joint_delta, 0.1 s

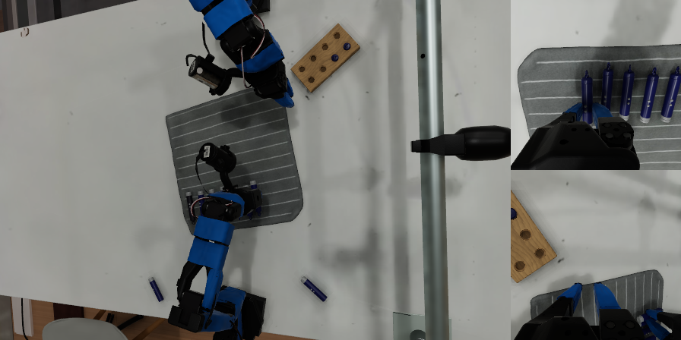R joints -26 -16 32 47 -14, -114 -101 89, -23 41 -88, -16 88 45, 14. L joints -1 25 -3 66 112, -22 74 26, 0 -4 -100, 98 21 -1, 12. Camera -263 -25 665, 34 7 -94, -94 -1 -34

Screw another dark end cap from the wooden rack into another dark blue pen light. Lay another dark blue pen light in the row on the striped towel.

R479513489524532499 L505518516487501488
